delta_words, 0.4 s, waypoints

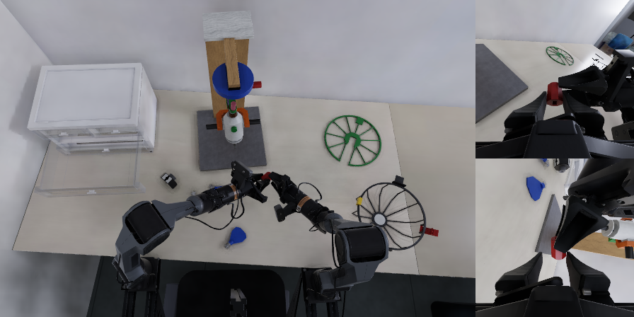R 144 978 314, -60 38 70, -26 -92 29, 43. L 107 972 313, 78 44 45, 62 -37 -69, 28. Camera 1088, 2 93 37, 100 -2 0

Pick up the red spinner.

R left 12 away 11 tipaway 2 tipleft 1 close 1 L left 1 up 2 away 2 tipright 1 close 28
